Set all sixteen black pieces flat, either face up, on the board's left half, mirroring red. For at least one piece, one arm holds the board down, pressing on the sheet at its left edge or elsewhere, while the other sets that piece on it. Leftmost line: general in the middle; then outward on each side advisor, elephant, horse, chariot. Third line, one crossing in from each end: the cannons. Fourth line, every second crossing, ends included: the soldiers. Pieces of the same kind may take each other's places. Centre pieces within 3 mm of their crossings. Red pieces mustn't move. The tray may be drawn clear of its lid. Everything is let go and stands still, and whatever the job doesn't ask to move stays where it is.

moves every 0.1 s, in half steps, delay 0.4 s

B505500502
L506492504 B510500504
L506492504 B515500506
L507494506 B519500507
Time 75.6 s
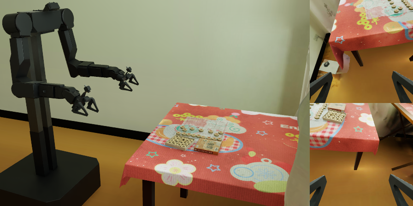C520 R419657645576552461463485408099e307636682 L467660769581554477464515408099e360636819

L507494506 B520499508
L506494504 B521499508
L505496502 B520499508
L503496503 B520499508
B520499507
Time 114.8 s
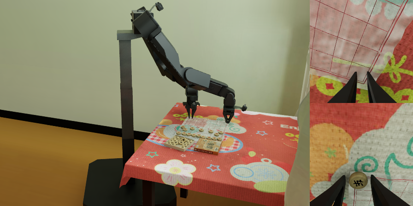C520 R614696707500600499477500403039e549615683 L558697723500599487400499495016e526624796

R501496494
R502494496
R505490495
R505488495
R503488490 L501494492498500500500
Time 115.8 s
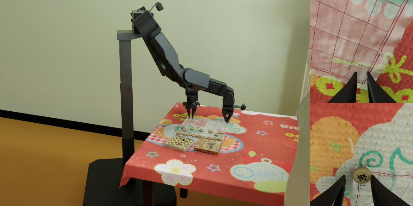C520 R612695709499600501478501403039e547616682 L558697723500599487400499495016e526624796

R423470422497494496500 L507426505479478487500
R402486409497494496500 L510418533473466487500
R393492406499488496500 L509430572469454486500
R394490412500480496500 L515438587468448482500
R400484411502472496494e411464374 L517438589466444480500
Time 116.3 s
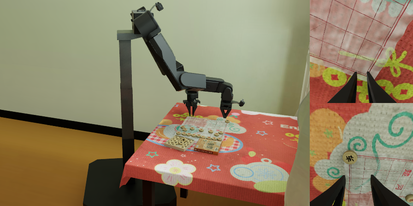C520 R606686703498600502476501403039e539619671 L560692725504599486401503489016e524624801

R403484407502464496494e419444373 L519436591468442480500
R400486397497454496488 L521438591470442480500
R389492408500452500492 L523436594470444478500
R384494411500448502492 L521440589472450480500
R393490402500448500500 L519444587476456483500
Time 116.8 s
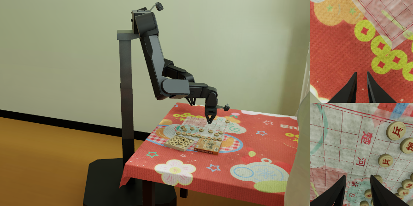C520 R577685678499600502494502400034e513617642 L564683754526593476420506440016e503628825

R395490402500446500500 L519452559482470486500
R389494402498446502500 L514456532485480488500
R391496404498448504500 L508464499489492491500
R395498404498448504500 L504470484491498493500
R404500413497452506500 L505474478493500493500
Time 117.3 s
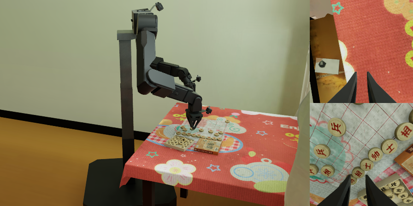C520 R552686659498600504536505407023e498598619 L568677779545586477451502413016e486627837

R407502420497458508500 L504474480493500493500
R428512433497466506500 L504474480493502493500
R437522438495472505500 L504474480493502493500
R470536462496484503500 L502480482495500495500e492508487
R489542478495492505500 L502490486e494508487
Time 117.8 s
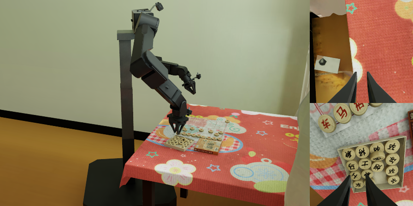C520 R529685640497600506573506432023e494576607 L569675783548585478457501410016e482627838

R507538493 L501496490
R516528504 L501496490
R507514495 L502496496
R505506495 L502498496
R504504499
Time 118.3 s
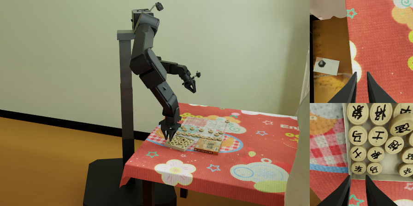C520 R520691631493600504584508446023e495573607 L570673782550583476457500410016e481627838

R504504499
R504504499
R504504499
R504502500
hold
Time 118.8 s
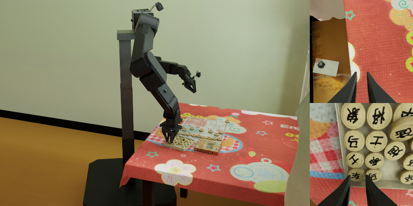C520 R521693631494600504584508446023e494576608 L570672781551583475457499410016e481628837

hold
R498500502500502500500
R495500505502502502500
R493500505
R496500503
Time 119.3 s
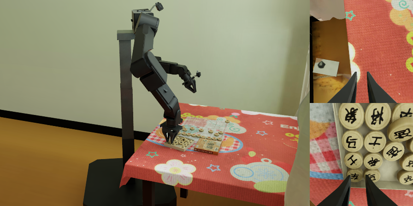C520 R521693631494600504584507446023e495577608 L570672781551583475457500410016e481628837

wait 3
R496500503
R492498503
R494502503
R496506501
R496510500
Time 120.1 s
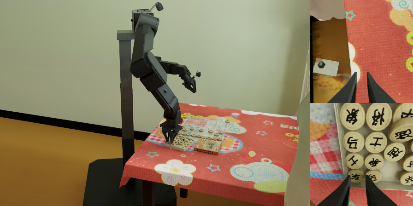C520 R521693631493600504584508446023e495577608 L570672781551583475457500410016e481628837

R496512500
R499508496
R499506496
R503504492496502498511
R509504489496500498511
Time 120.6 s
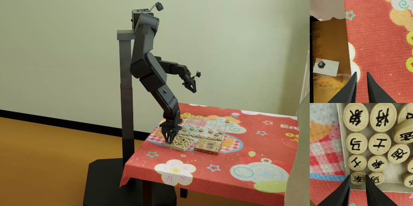C520 R520694632493600505584509446023e494577608 L570672781551583475457500410016e481628837

R509504489496500498517
R513502490497500496511
R509500495499500496507
R502500500
R500492500
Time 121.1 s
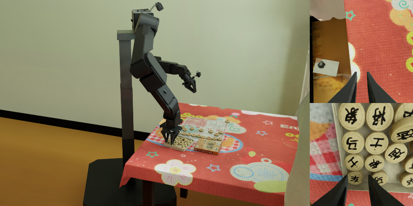C520 R521694631493600504583508445034e494578608 L570672781551583475457500410016e481628837

R502484500
R500478496
R498474498
R514480486498498500491
R531488480498498498491
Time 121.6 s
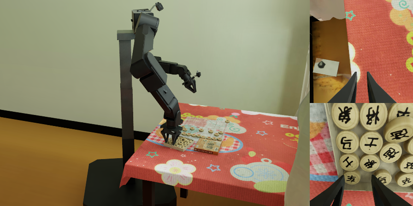C520 R521694630495600503583506445042e495578608 L570672781551583475457500410016e481628837

R543494475495500493500
R552496470493502491507
R537502476495500491507
R529508477493500491505
R517510490497502494500
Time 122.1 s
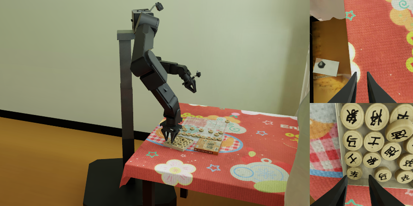C520 R522692631494600504584508446033e495576607 L570672781551583475457500410016e481628837

R517508496499502494500
R517502494
R515500494
R514498498
R514498498
